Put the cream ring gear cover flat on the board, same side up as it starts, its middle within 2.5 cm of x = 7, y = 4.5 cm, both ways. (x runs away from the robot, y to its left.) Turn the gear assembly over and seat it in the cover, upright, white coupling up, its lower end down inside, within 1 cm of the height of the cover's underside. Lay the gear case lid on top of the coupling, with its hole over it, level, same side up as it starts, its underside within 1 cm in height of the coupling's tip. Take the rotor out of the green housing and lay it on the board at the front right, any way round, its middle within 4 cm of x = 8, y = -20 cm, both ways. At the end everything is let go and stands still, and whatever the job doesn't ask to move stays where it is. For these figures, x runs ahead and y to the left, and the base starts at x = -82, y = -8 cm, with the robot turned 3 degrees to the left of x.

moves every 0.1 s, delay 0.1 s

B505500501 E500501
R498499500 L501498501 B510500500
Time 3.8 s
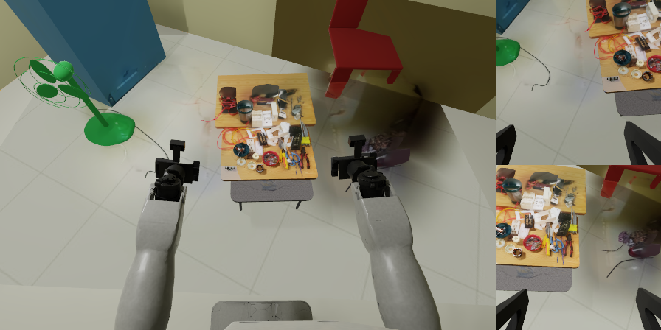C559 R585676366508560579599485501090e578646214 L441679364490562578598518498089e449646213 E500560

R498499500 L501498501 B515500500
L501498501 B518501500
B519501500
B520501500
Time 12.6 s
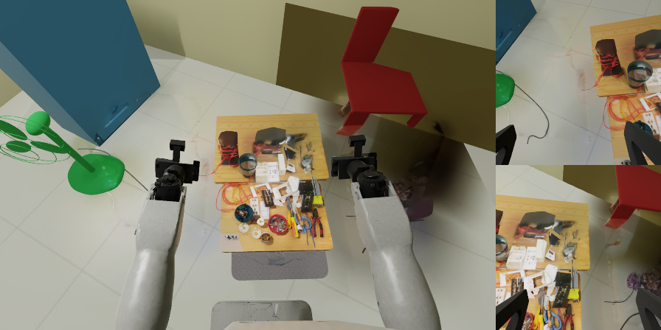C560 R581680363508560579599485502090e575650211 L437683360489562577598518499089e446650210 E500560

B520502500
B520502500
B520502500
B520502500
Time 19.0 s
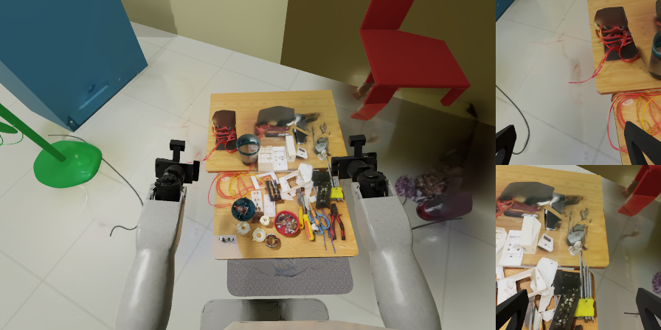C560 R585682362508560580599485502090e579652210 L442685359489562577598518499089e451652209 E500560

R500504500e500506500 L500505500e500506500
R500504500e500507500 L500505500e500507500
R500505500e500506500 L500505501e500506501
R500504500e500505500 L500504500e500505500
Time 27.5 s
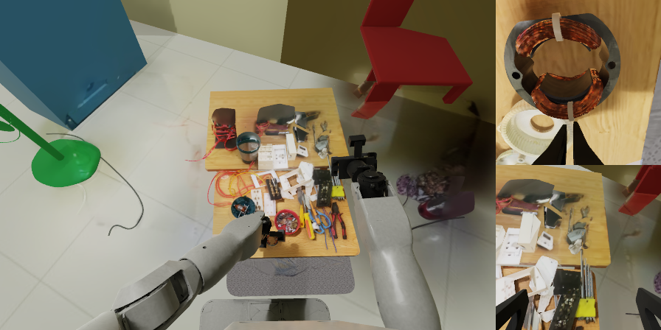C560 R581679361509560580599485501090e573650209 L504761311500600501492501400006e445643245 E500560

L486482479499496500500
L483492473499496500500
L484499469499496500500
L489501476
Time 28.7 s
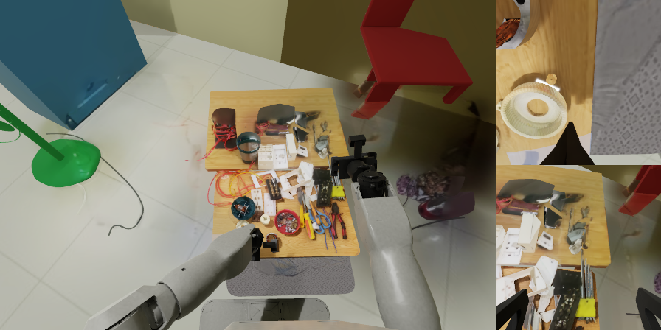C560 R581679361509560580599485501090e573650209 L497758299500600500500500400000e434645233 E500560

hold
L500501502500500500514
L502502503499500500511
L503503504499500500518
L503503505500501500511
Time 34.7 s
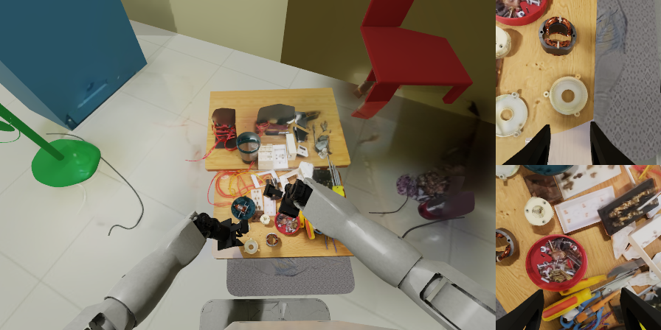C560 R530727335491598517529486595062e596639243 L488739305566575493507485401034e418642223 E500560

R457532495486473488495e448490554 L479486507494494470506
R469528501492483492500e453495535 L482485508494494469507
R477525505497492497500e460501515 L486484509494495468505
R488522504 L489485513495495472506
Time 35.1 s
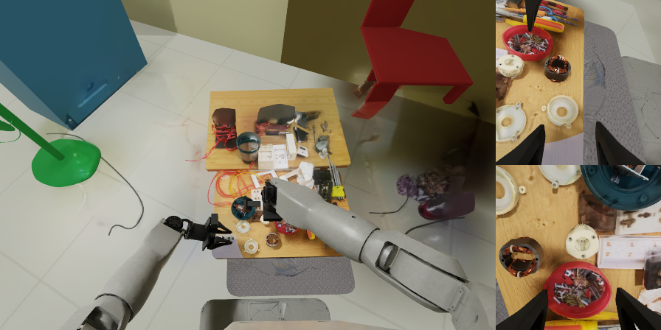C560 R516739332500600500500500600056e581637258 L479732306593537494505472404043e421642226 E500560

R495523496 L491486514496495477500
R501520496 L495489511497496483500
R500514498 L498492509498497487500
R499508500 L499496506499499492500
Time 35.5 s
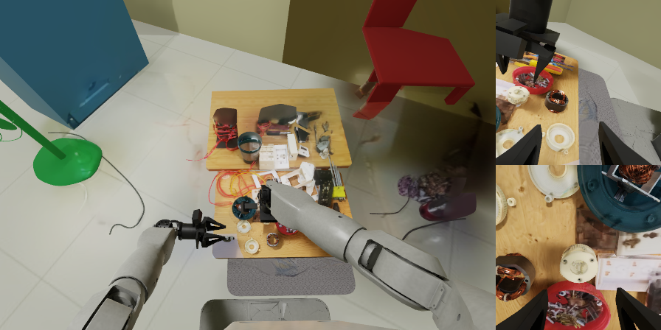C560 R515747332501600499499501600056e573638259 L474726310600507499501466406047e430643237 E500560

R496504500 L499497505499499495500
R496502500 L500498504e499498507
R496501500 L501499503
R497500500
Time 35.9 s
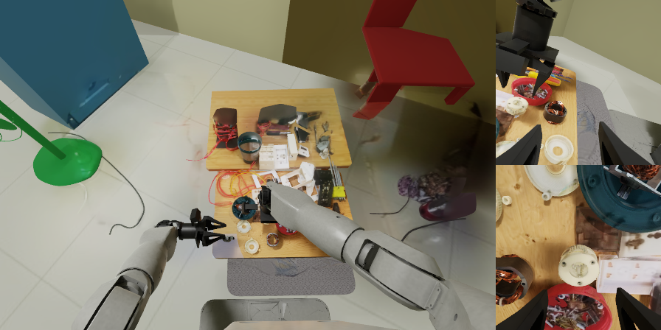C560 R515748332501600499499501600056e572638259 L475725311600499500500465406047e433642242 E500560

R498500501 L496500502
L497501501
hold
hold
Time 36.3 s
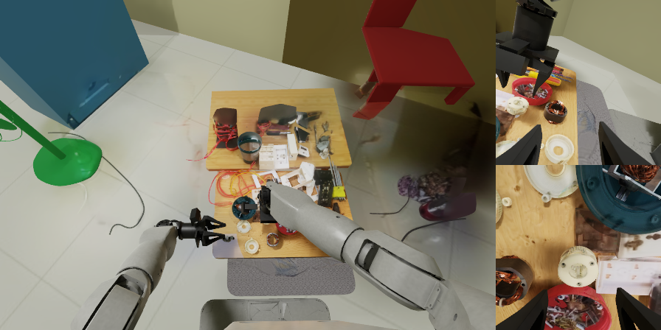C560 R515748332500600500499500600056e572638259 L474725311600500500500465406047e433642242 E500560

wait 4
R498508498
R496514497
R496517495
R496515495
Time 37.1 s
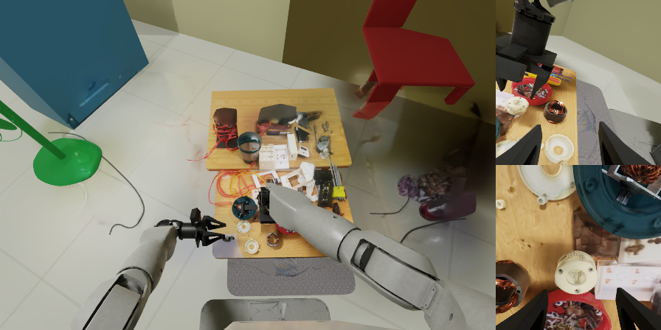C560 R514751332500600500499500600056e569638259 L474725311600500500500465406047e433642242 E500560

R497512497
R499507499
R500506499
R500507500
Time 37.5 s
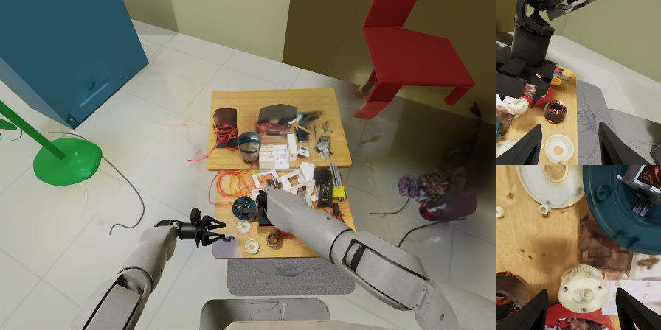C560 R513755331500600500499500600056e565638259 L474725311600500500500465406047e433642242 E500560

R500508500
R499508499
R499507500
R499504500500501500495
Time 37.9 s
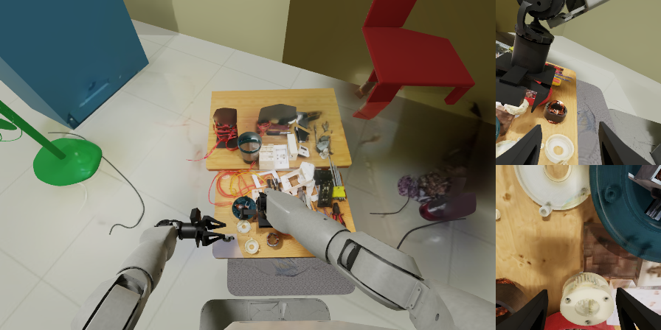C560 R514758330500600499499501600056e562638259 L474725311600500500500465406047e433642242 E500560

R500502500500501500495
R501501500500501500490
R501501500500500500490
R501501500500500500490
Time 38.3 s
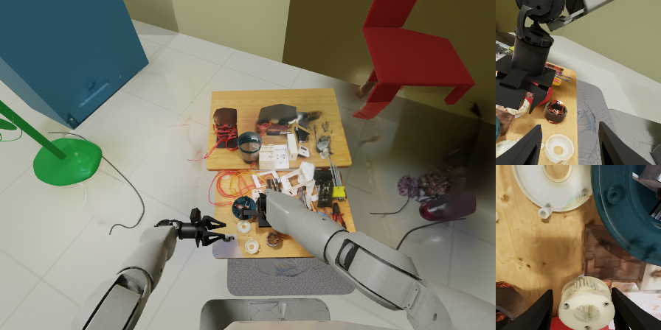C560 R514759330500600499499501600045e561638259 L474725311600500500500465406047e433642242 E500560

R502501500500500499490
R502501500500500499490
R501501500500500500495
R501501500500500500495
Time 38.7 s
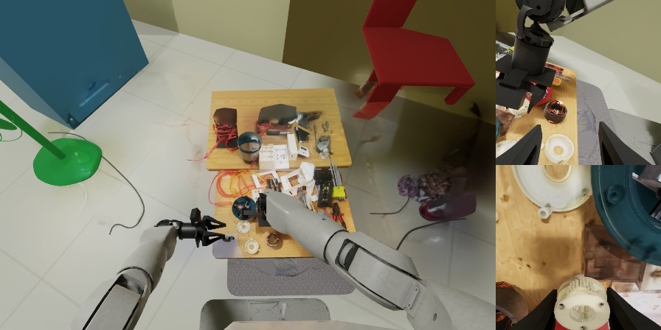C560 R514759330500600499499501600041e561638259 L474725311600500500500465406047e433642242 E500560

R500501500500500500495
R499501500500500500505
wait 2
R500489500
R500477500
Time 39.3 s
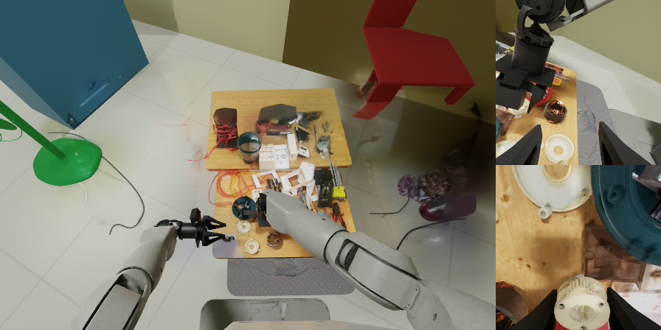C560 R513758330500600499499501600041e563638259 L474725311600500500500465406047e433642242 E500560

R503466497499501504500
R509463494499502508500
R512472492497504519500
R512485486495505528500
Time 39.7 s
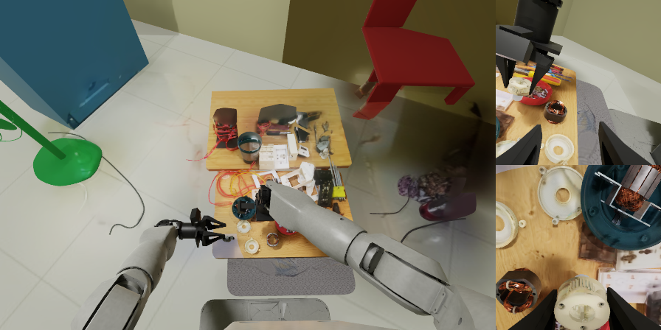C560 R509742331488599499501501600041e576639256 L474725311600500500500465406047e433642242 E500560

R514493480493505530500 Le493499501
R512494476493505530500 Le492499501
R507492477493505531500 L496500503
R504490477494506532500 L496500503
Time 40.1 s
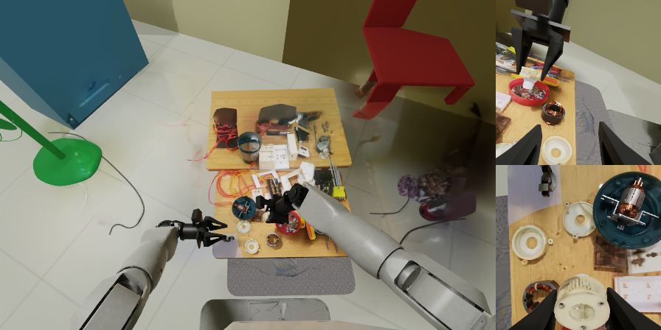C560 R514737326447584494506511599041e589641245 L475725311600499500499465406047e432642243 E500560

R503490478494506532500 L509501499
R504490478493505531500 L519502497
R505492478493505531500 L531500496
R503490481494506532500 L539502493
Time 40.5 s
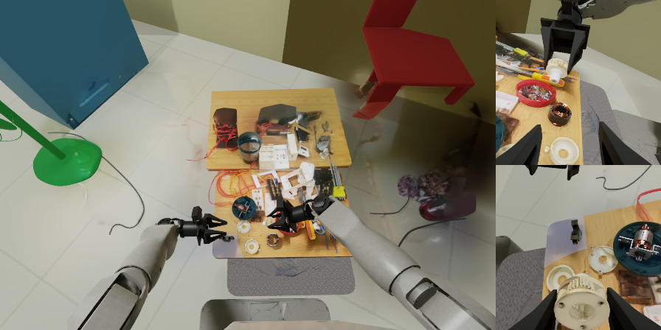C560 R515729319413550493506523597041e591643237 L477724313600501501502466406047e431642242 E500560

R497489482494506533500 L545502491
R494491483493505532500 L547502491e508505493
R487494488495504521500 L540500493e505503496
R481497492498502511500 L530499497
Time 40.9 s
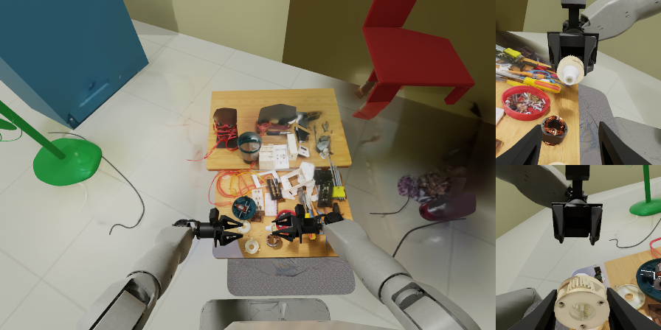C560 R517725312400507498501533594041e583645235 L492725311600501500500466406047e434644239 E500560

R484495499500501505500 L521499499
R487497502 L517500498
R492499502 L514500497
R495500500 L512501496
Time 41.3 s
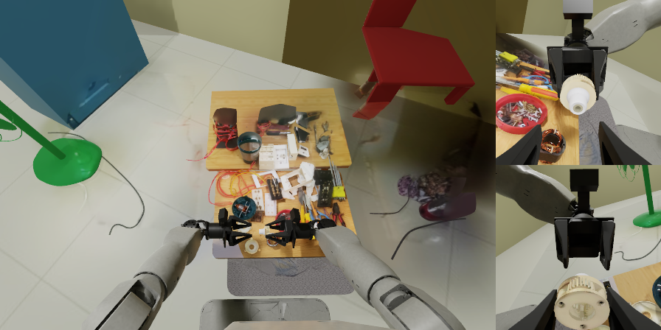C560 R511724310400500500500535594041e577646235 L499725311600501501501466406047e436644238 E500560

R498501500 L511501496
L509501497
L506501497
L505501497
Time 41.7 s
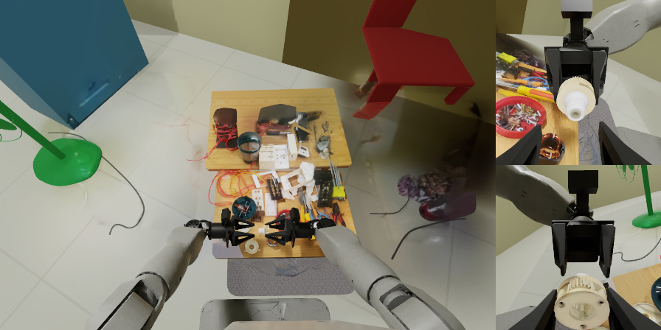C560 R510723310400500500500534594041e577646235 L501725311600500501501466406047e437644238 E500560

L504501497
L504501497
L504501497
L502501498
hold
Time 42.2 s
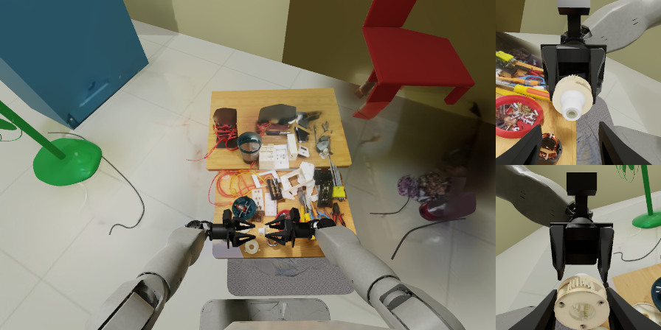C560 R510723310400500500500534594041e577646235 L502725310600501500500465406047e437644238 E500560

hold
hold
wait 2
L503499500500500500496
L506498501
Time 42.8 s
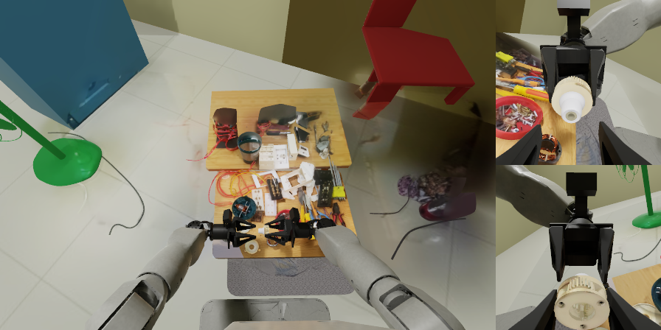C560 R510723310400500500500534594041e577646235 L503725310600500500500465406046e437644238 E500560

L508498500500500500491
L507499499500500500493
L506499498
L506501497500501500493
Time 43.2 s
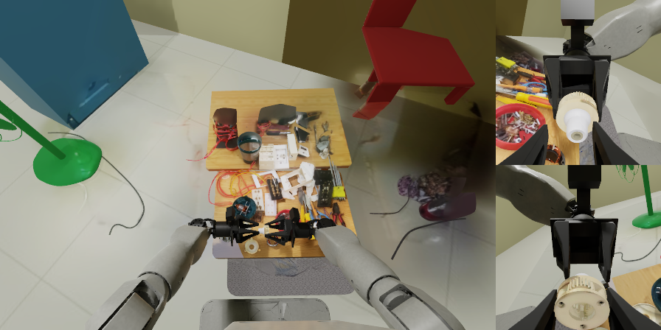C560 R510723310400500500500534594041e577646235 L505723312600500501501466406036e437644238 E500560

L506501496500501500494
L505501497
L504501498499500501488
L502503497499500501494
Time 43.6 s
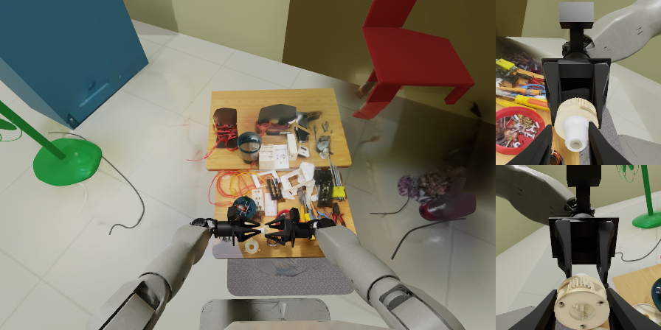C560 R510723310400500500500534594041e577646235 L507722312600500501501466406027e437645238 E500560

L500503496500500500488
L499503498500500500489
L499503498500500500490
L499503498500500500490
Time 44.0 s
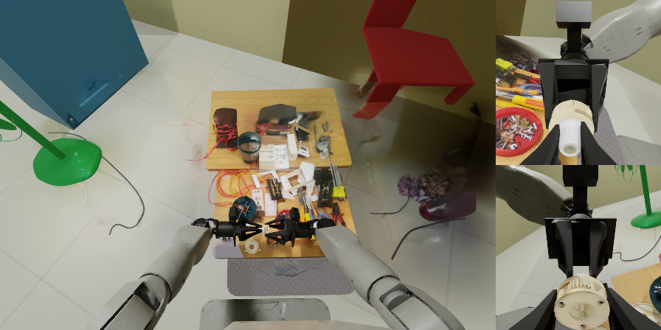C560 R510724311400500501501534594041e577646235 L508722311600500500500466406017e437645237 E500560

L499503499500500500494
L499503498500500500494
L499502499500500501494
L499501500500500501504
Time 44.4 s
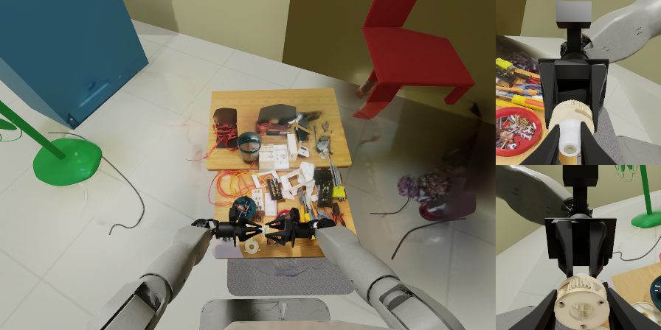C560 R510724310400500500501535594041e577646235 L508722311600499501500465406017e437645237 E500560

hold
hold
hold
hold
L500501500500500500517
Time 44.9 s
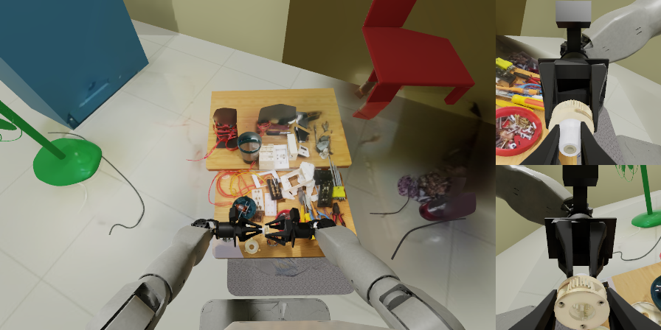C560 R510724310400500500500535594041e577646235 L508722311600500501500466406017e437645237 E500560

L500501500500500500517
L500500500500500499512
R500502501
hold
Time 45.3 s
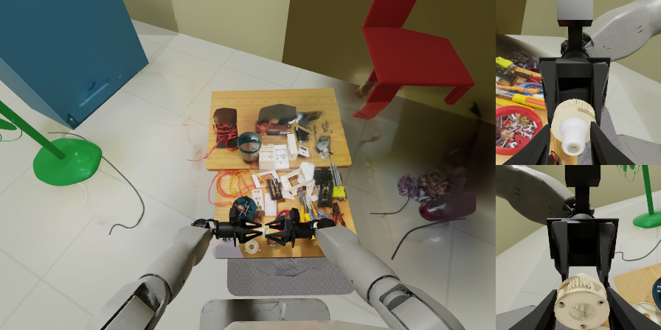C560 R510724310400500500500535594041e577646235 L508723311600500501501466406033e437645237 E500560

hold
hold
hold
hold
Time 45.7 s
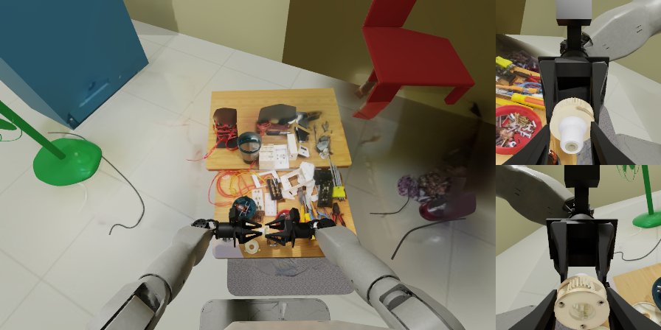C560 R510724310400500500500535594041e577646235 L508723311600500500500465406033e437645237 E500560

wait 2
L500503499
L500505498
L500504498500500500494
L502501499500500500494
L502500500500500500488
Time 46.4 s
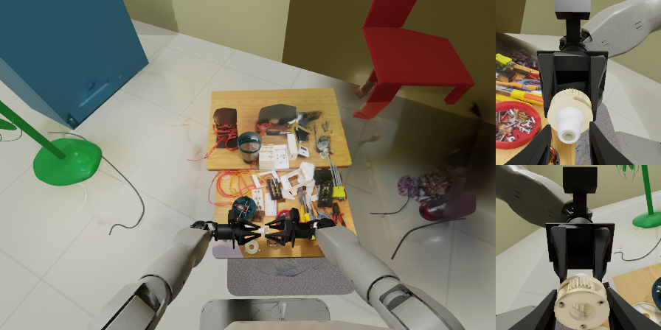C560 R510724310400500500500535594041e577646235 L507724310600500500501465406029e438645237 E500560

L501500500500500500488
L501500501500501500488
L502500501500501500490
L502500499500500500494
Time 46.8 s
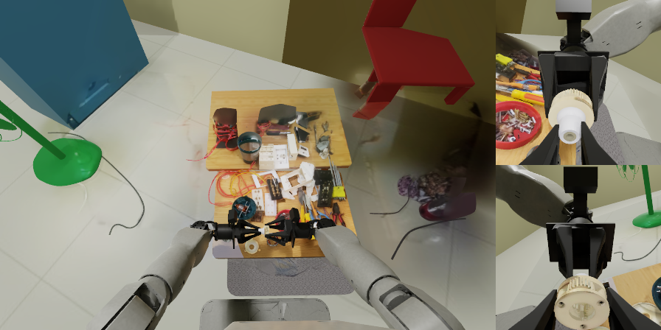C560 R510724310400500500500535594041e577646235 L507724310600501501501465406017e438645237 E500560

L502499500500500500494
L501501500500500500494
L501500501500500500504
hold
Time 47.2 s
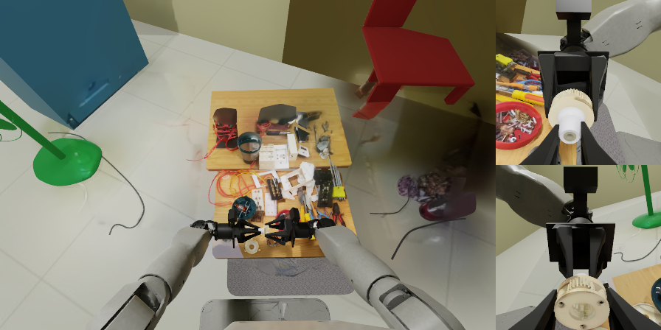C560 R510723310400500500500534594041e577646235 L507724310600501501501465406017e437645237 E500560

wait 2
R500501500500500500522
R500501500500500500522
R500500500500499500514
L499502500
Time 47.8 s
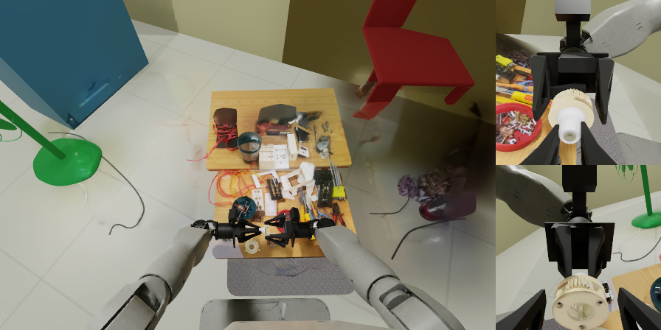C560 R510724311400500500500534594060e577646235 L507723310600500500501466406017e437645237 E500560

L499502500
L499502499
L499502499
R513501500 L499502500
R526501500
R547497504501504494500 L496502499502501507500
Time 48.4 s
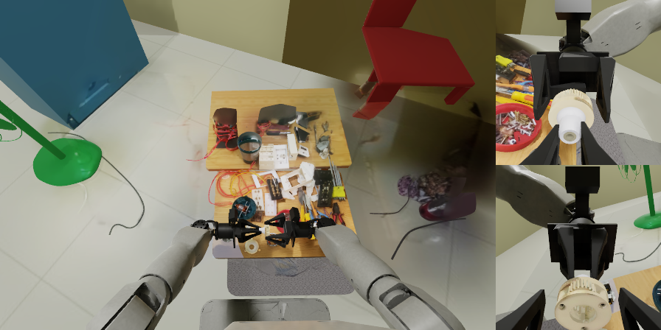C560 R511723310400499498498534594061e579646235 L507723310600500500501466406017e436645236 E500560

R567493511502508487500 L492503497503503514500
R573490511503510483500e567492461 L484504493504506522500
R557495502502507485500e552492468 L482504496503503516500
R553492502502508484500e549489467 L480504495504504519500
